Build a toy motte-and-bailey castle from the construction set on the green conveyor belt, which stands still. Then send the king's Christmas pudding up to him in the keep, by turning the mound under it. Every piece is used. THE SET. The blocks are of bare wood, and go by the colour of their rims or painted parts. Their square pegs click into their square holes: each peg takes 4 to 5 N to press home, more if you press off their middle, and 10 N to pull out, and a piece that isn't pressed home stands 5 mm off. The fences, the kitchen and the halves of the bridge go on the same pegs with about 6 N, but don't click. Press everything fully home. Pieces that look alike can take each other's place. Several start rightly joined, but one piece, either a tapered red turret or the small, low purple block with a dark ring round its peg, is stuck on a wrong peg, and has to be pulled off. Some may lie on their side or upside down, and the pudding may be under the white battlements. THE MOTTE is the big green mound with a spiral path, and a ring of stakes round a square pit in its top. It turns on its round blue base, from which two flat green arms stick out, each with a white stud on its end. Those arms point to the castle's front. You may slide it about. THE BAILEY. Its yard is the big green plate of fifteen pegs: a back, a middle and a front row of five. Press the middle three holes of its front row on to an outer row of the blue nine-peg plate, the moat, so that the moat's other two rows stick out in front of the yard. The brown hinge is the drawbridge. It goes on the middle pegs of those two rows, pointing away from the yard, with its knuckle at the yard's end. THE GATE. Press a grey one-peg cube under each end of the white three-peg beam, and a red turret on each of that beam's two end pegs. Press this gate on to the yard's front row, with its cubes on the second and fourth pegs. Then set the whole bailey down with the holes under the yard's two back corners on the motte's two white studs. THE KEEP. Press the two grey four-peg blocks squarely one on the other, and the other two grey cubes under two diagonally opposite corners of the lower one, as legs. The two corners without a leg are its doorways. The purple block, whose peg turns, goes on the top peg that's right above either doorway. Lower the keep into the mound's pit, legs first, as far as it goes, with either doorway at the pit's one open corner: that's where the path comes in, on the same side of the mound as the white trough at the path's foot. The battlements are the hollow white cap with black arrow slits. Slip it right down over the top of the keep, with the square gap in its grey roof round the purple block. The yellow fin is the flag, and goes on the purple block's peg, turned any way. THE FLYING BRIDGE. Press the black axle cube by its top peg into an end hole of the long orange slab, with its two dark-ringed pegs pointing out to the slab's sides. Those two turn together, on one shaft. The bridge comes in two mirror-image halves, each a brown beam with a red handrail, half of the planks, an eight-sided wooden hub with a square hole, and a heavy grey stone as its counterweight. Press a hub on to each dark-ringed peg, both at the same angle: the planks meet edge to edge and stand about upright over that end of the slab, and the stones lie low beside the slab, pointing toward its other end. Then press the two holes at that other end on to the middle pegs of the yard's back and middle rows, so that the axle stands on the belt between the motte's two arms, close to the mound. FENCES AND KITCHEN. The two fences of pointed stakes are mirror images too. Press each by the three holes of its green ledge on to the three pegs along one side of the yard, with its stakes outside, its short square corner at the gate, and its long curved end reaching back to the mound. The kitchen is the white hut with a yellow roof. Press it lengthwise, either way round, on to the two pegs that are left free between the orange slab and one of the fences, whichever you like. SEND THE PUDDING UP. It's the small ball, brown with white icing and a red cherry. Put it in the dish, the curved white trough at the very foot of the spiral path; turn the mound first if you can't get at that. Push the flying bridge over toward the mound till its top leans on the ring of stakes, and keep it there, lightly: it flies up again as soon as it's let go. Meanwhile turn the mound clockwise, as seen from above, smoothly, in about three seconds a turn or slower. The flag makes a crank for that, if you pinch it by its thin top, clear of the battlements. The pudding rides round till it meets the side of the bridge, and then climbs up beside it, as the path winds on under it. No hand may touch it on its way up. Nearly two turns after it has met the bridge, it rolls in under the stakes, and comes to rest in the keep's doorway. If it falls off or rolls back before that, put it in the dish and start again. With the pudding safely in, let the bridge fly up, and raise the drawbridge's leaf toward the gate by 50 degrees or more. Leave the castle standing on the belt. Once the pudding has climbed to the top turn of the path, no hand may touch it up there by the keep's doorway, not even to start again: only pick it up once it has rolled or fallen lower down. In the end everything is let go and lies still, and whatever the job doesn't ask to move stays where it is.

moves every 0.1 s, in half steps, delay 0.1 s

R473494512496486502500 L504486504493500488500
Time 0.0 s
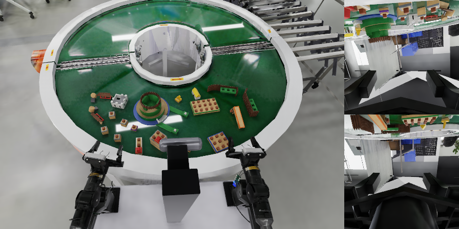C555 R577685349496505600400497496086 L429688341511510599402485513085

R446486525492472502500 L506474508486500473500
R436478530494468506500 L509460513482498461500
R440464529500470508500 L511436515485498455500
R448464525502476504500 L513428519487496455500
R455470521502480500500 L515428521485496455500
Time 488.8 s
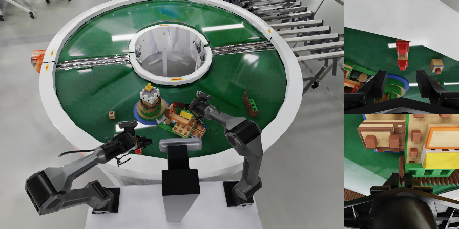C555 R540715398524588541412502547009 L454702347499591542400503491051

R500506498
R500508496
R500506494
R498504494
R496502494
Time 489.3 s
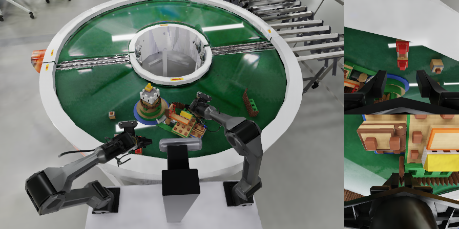C555 R540716398524588542412501547009 L454702347499591542400503491051

R494502492
R496502496
R496502502
R500502504
R502500506
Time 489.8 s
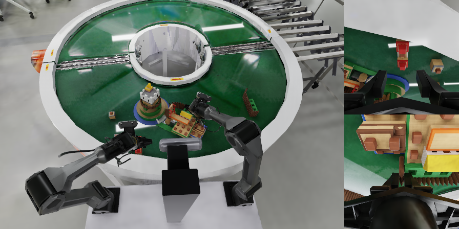C555 R540716398524588542412501547009 L454702347499591542400503491051

R504498502
R506498500
R506498496
R506498492
R504498492
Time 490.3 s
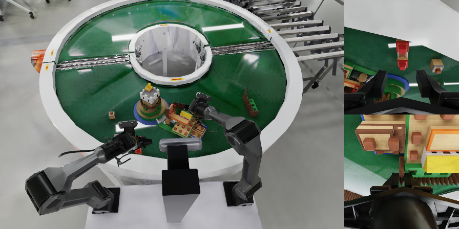C555 R540716398524588542411502547009 L454702347499591542400503491051

R500498492
R509520480490502493491
R518544467483504489491
R525560453475504487491
R531574440467506484491
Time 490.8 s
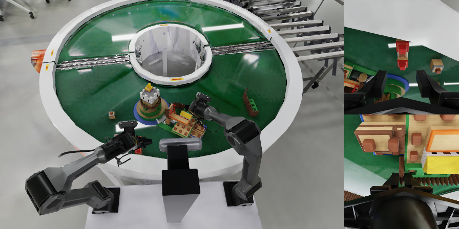C555 R540717398523588542412501547009 L454702347499591542400503491051

R531572442467506484491
R531566444469506484491
R531560446471504484492
R531560444471504484492
R522540461481502489492
R513520477488500493492
R507502490496498496492
R498484504504496500492
R498486502
R500490500
R502490500
R502490500
R502490498
R502490498
R502490498
R502490498
R502490500
R502490500
R500490500
R500490500
R500490500
R500496500500500500523
R500500500500500500523
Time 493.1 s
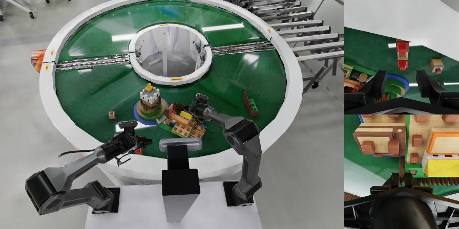C555 R540718398524588541412502547012 L454702347499591542400503491051

R498498500500500500517
R498498500
R496480494
R494462492
R496468492
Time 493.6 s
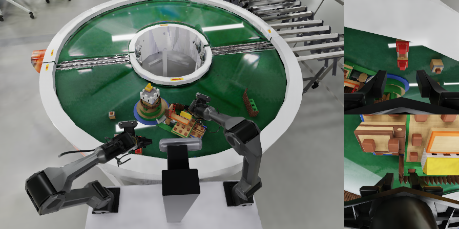C555 R540715398523587543411502545031 L454702347499591542400503491051

R498484494
R498498494
R498502494496504502500
R498502494
R498502496
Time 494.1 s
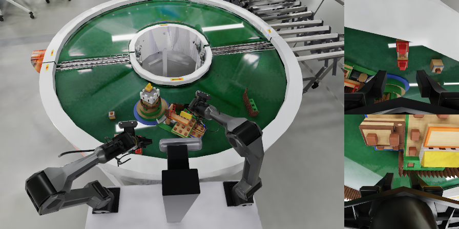C555 R539713398523587543411502545031 L454702347499591542400503491051

R498502496
R498502496
R500502496
R500502496
R500502496
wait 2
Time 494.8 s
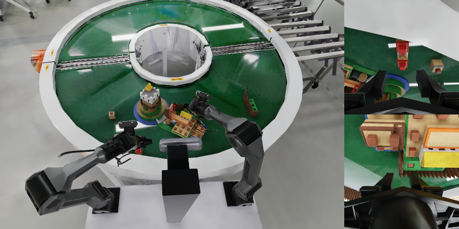C555 R539713397523588542411502545031 L454702347499591542400503491051

R521472511492500500500
R543442522486496497500
R566444532482492497500
R578462535482488497500
R580480535480486497500
R553492523486490499500
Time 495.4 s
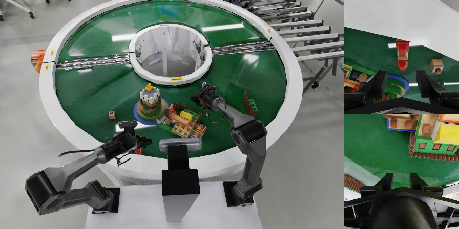C555 R551703404522591535408507539031 L454702347499591542400503491051

R553500523486490501500
R559504525486486501500
R572502532486484503500
R553504523490488503500
R553504521490488503500
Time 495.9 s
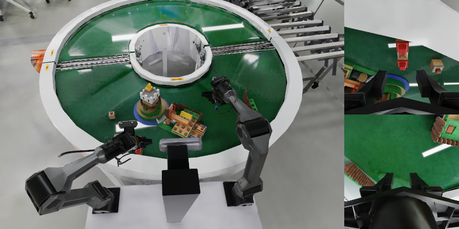C555 R563701408520593529406511531031 L454702347499591542400503491051

R559504523490484505500
R573502528490482507500
R553504521494488508500
R553502519496486508500
R557500521498484508500
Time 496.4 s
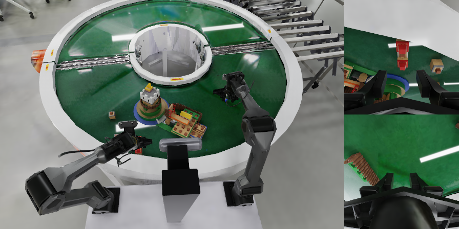C555 R577700413516595525403511520031 L454702347499591542400503491051

R571498524499480510500
R551500519500488508500
R551500519502486508500
R555498521506484508500
R567496526508480508500
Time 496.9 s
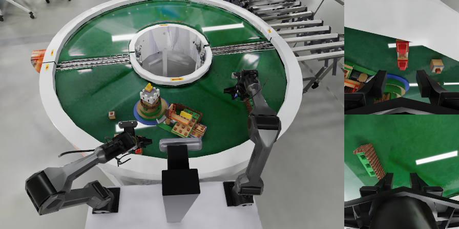C555 R590699416511596525401509509031 L454702347499591542400503491051

R551496521508488508500
R551496521510486509500
R553496519510484509500
R557496519510484509500
R551496519510488507500
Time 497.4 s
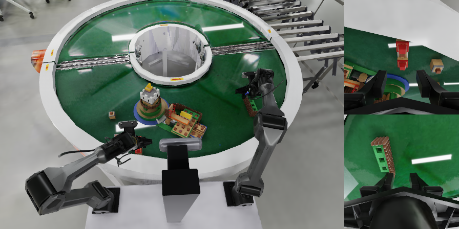C555 R604699418507596528400508497031 L454702347499591542400503491051

R533506518510490507500
R519514517508492508500
R513516519508494508500
R511514521510496509500
R509510523512498509500
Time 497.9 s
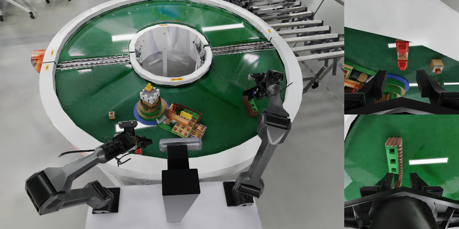C555 R612702418504596527401508489031 L454702347499591542400503491051

R507506524512500509500
R505506522512500509500
R505508522512500507500
R505504522512500507500
R499502520512500509500
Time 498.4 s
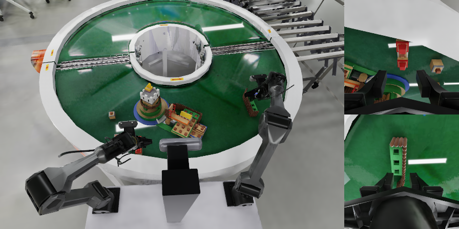C555 R615704419503596529401507486031 L454702347499591542400503491051

R495500518510502509500
R493498518510502509500
R491496518510504509500
R491496518510504509500
R493496518510504509500
R493496518510504509500
R491496518510504509500
R493494518510504509500
R493494518510504509500
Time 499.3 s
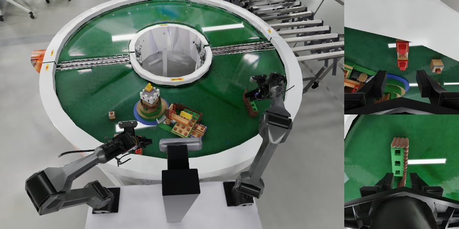C555 R616705419503596528401507485031 L454702347499591542400503491051

R491494518510504509500
R493492518510504507500
R491492518512504507500
R491492518512504509500
R493490520513506511500
R495486522517510513500
R495486522515510511500
R495486520514508509500
R491490514510504507500
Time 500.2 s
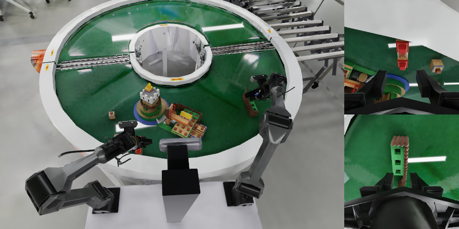C555 R616706420502595530401506487031 L454702347499591542400503491051

R489492511506500504500
R489492511506500504500
R489492511506500504500
R489490511508500504500
R489490513508500504500
R489490513508502506500
R489490513508502506500
R489490513508502506500
R487490513508502506500
R487490513508502506500
R487490513508502506500
R487492513508502506500
R487490513508502506500
R491492512506502504500
R489484519512502507500
R486476527516504509500
R486478527516504507500
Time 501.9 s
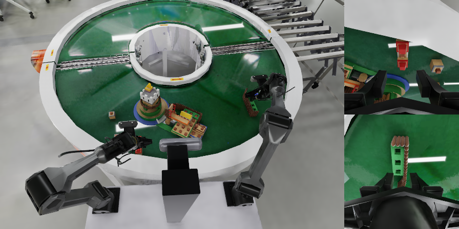C555 R616705420501595530401506487031 L454702347499591542400503491051

R487482523514504507500
R493492512508502504500
R496500502502500502500
R494498504
R494498504
R492498504
R492498504
R492498504
R494498506
R494498506
R494496506
R494496506
R492498506
R492496506
R494496506
R494496506
R494512504500502504500
R492524504498500506500
R492532504496502506500
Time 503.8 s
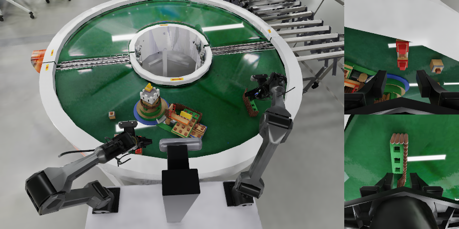C555 R616706421501595531401505487031 L454702347499591542400503491051

R492534504496502506500
R492530504496502506500
R494524504498502506500
R494522504498502506500
R494520504500502506500
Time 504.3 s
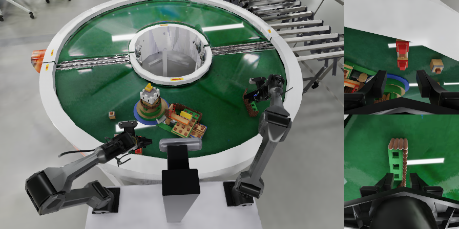C555 R616711420500596527401503487031 L454702347499591542400503491051

R492520506500502506500
R492514506
R492508506
R492504506
R492502508
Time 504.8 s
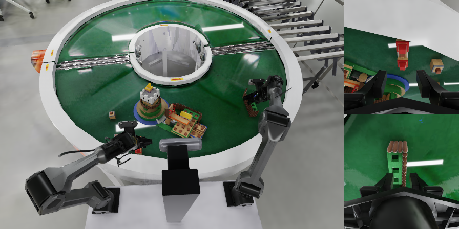C555 R616714420499597525401502487031 L454702347499591542400503491051

R492502508
R492502506
R492502506
R492502508
R492502508
R492502506
R492502506
R492502506
R494502508
R492502508
R494500508
R491504512506504506500
R491508518508504508500
R491508518506504508500
R491506514506504506500
R496496506504502502500
R498488500502500500500
R496488500
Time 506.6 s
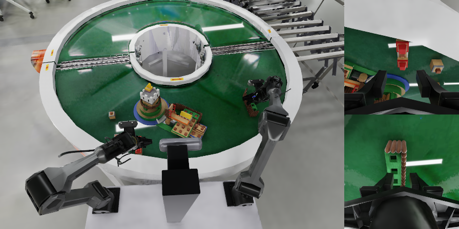C555 R615716421498597525401501487031 L454702347499591542400503491051

R496488500
R496488500
R496490500
R496490500
R494488500
R496488500
R496490500
R496490500
R496488500
R496488500
R496490500
R494490502
R488480499502500504500
R482472497502502508500
R484474497504502508500
R488474501504502506500
R496488506504502502500
R502500508504500498500
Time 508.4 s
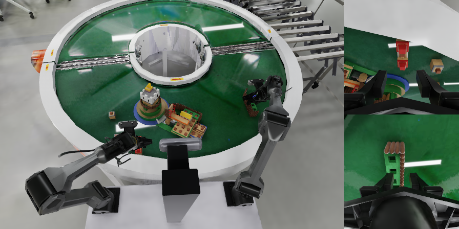C555 R615714420497597524401500487031 L454702347499591542400503491051

R502500508
R500498508
R500498506
R498498506
R498498506
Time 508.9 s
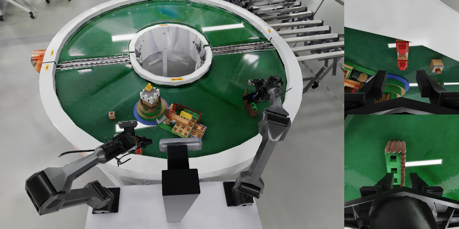C555 R615714420498597525401501487031 L454702347499591542400503491051

R498498506
R498498504
R498498504
R498498504
R498498504
R498498504
R498498504
R498498504
R498498502
R498506504
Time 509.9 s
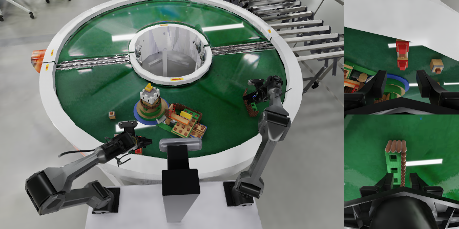C555 R615714421498597526401501487031 L454702347499591542400503491051

R498514506
R498518506
R498522506
R498524504
R498524504
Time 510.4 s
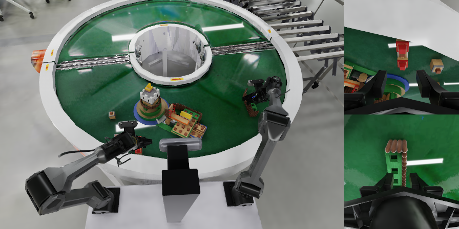C555 R615716421498596526401502487031 L454702347499591542400503491051

R498524506
R498518504
R498512504
R498508502
R498504502
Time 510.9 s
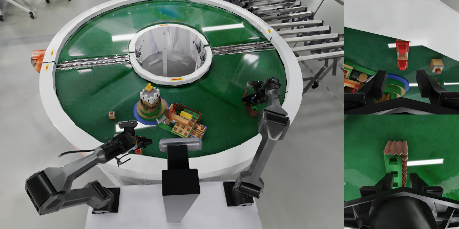C555 R615719422498597526401502487031 L454702347499591542400503491051

R498504502
R496504502
R496504502
R498504502
R498504502
R498504502
R498504502
R498504502
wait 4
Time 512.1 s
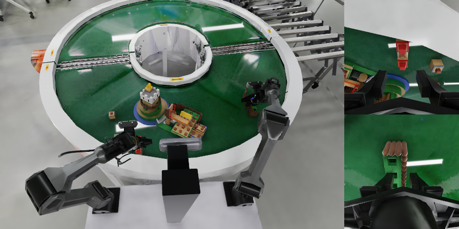C555 R615720422498597526401501487031 L454702347499591542400503491051

hold
R500498500500498500468
R500498500500498500468
R500498500500498500484
R500498500500500500492
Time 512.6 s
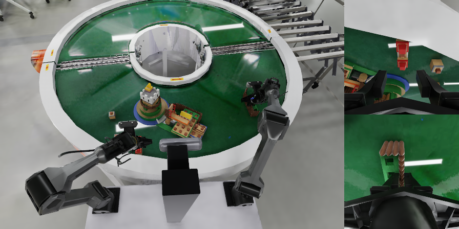C555 R615720422498597526401501486009 L454702347499591542400503491051

R500498500500500500492
R500498500500500500492
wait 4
R500456502502500500492
R498412504504500498492
R467392510510494497492
R437388512514490495492
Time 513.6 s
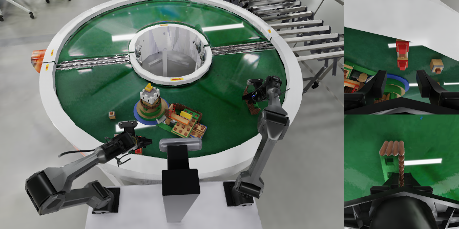C555 R614712424497596528401502486009 L454702347499591542400503491051

R407400509516482495492
R392412504514480495492
R400430494510482497492
R412444489508484498492
R425456486506486498492
